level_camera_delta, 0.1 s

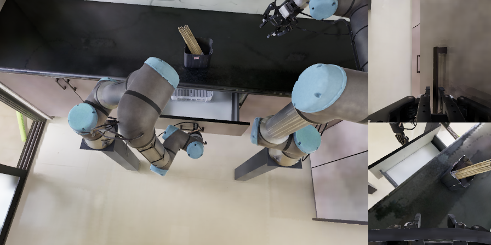R 379 766 743, -38 92 6, -61 -30 74, 52. L 83 1194 413, 5 81 58, 8 -58 81, 17. Camera 1054, 2 93 36, 100 -2 0

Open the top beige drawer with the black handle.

R483510509496506506499 L497500473500500500499
